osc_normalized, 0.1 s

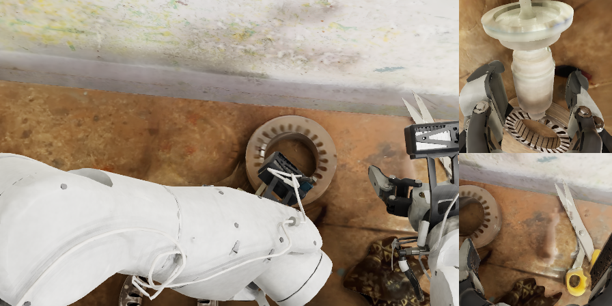R 450 -248 158, 79 12 -61, 16 -99 2, 120. L 363 -6 34, 26 23 -94, -54 -77 -34, 58. Camera 177 -20 1003, 30 2 -95, 7 -100 0

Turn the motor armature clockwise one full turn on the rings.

[0.000, 0.000, 0.000, 0.000, 0.000, 0.000, -1.00, 0.000, 0.000, 0.000, 0.000, 0.000, 0.000, 0.07]
